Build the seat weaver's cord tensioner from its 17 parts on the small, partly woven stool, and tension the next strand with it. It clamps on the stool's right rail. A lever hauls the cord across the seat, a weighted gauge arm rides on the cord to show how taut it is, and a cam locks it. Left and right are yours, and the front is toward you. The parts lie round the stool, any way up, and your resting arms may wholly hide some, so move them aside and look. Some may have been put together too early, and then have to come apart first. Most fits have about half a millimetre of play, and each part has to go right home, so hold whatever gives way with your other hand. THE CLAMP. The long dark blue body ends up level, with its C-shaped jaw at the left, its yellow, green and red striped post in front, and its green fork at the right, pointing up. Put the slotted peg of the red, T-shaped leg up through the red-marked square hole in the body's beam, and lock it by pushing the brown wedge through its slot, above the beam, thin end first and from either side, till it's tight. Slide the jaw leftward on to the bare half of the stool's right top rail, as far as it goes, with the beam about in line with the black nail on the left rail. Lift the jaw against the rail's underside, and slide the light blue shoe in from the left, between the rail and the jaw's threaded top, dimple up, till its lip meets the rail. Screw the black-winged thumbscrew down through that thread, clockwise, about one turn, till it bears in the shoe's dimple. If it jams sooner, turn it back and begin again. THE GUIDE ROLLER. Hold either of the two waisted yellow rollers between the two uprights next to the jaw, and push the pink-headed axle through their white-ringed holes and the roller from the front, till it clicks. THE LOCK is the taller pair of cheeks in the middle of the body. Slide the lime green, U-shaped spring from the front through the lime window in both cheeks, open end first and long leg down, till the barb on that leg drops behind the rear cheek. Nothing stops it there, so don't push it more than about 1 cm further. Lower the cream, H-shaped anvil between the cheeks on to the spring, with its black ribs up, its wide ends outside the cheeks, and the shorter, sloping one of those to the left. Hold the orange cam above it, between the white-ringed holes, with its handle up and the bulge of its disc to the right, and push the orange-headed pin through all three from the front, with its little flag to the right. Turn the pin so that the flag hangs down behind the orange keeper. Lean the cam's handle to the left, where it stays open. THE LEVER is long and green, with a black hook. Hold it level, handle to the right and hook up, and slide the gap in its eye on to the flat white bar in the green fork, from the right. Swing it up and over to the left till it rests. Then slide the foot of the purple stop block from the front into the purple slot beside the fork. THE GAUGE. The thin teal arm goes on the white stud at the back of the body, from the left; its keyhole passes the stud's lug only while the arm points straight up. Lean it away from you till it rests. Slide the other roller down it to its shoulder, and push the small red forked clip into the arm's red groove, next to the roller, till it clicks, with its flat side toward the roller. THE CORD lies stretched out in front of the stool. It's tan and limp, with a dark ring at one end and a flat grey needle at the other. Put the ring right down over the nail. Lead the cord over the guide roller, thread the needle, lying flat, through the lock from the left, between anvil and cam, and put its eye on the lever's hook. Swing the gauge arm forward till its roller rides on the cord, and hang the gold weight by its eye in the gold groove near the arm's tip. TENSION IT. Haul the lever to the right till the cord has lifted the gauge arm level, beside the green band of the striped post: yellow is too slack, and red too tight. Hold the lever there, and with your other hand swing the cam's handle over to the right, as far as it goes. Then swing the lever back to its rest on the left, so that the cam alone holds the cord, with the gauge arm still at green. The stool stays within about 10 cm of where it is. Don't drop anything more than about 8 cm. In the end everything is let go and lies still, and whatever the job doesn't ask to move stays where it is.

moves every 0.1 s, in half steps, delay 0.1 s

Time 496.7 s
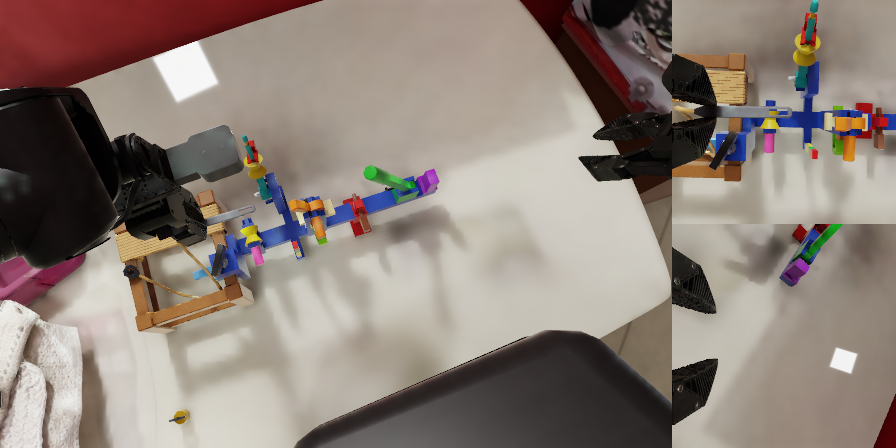C576 R594678325460587529559500581043e648580239 L450679296509599504536501407011e407566240

L559522514496502509490
L538534506498502506490
L528542500
L519542496497500503490
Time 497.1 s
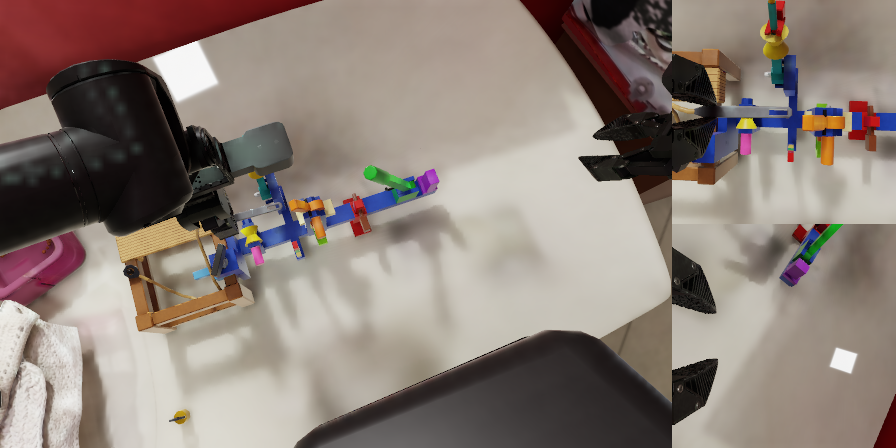C576 R594678325460587529559500581043e648580239 L459685298505600503534501406011e415570250

L513536494
L507530494
L502526494
L502522494
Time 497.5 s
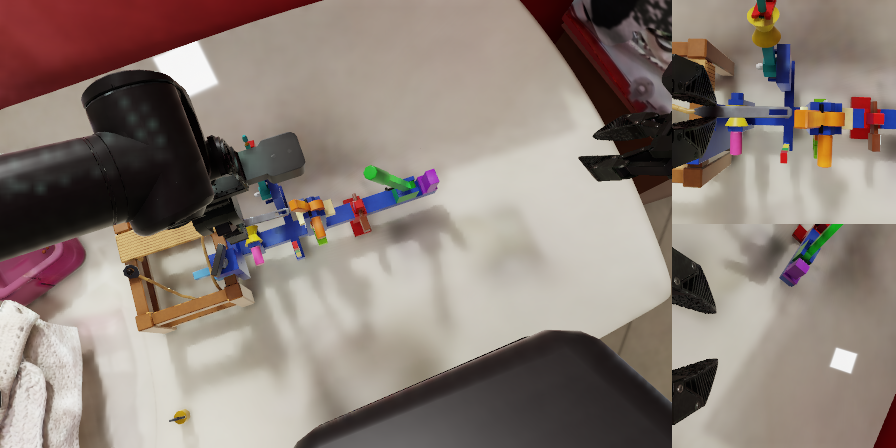C576 R594678325460587529559500581043e648580239 L461690298504600502534501406011e417573252

L502520494
L500520494
L500520494
L502520494
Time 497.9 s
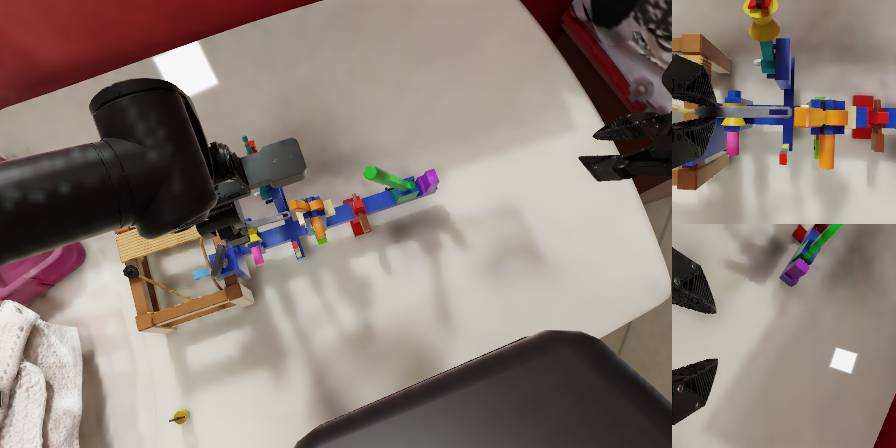C576 R594678325460587529559500581043e648580239 L461693297504600502535501406011e417576252

L501514496
L501508496
L501504496
L501504496
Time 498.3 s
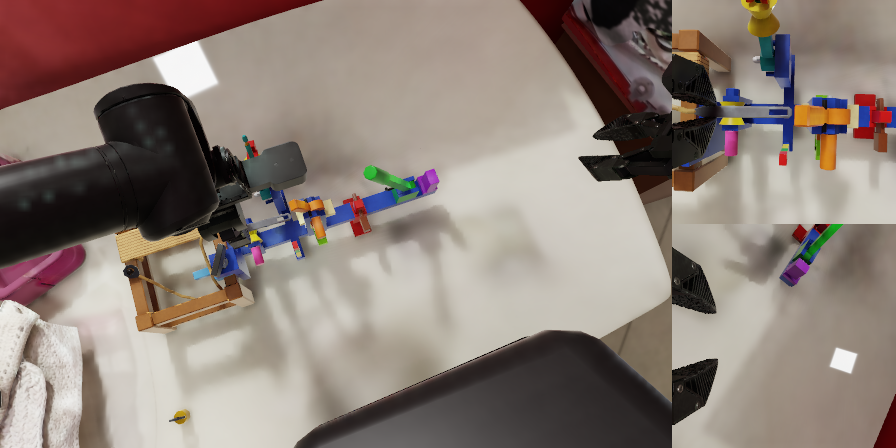C576 R594678325460587529559500581043e648580239 L461695297504600502534501406011e417577253

L501504496
L501504496
hold
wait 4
L504502501510504502490
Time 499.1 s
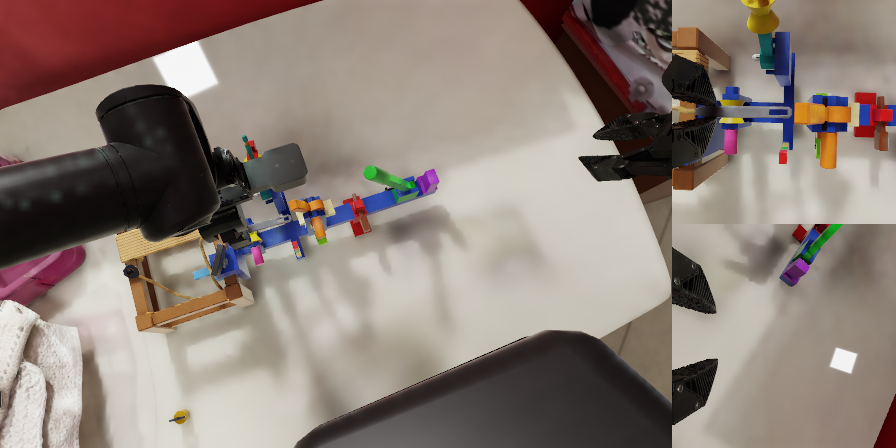C576 R594678325460587529559500581043e648580239 L461695297504600502534500406011e417577252

L507504503520506503490
L516508498512504496490
L521508502504502491490
L524510509504500489490
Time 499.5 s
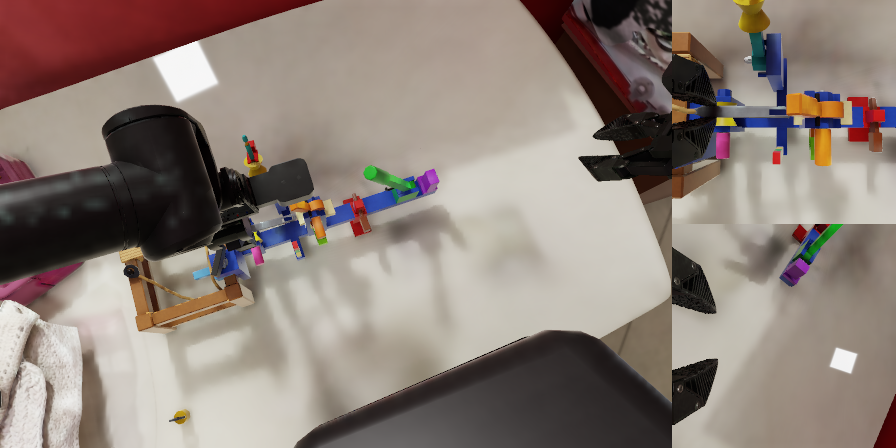C576 R594678325460587529559500581043e648580239 L463696298505599511532509406011e416579251

L530514512506500485490
L534514511505500487490
L532510510502498488490
L537506514502500488490
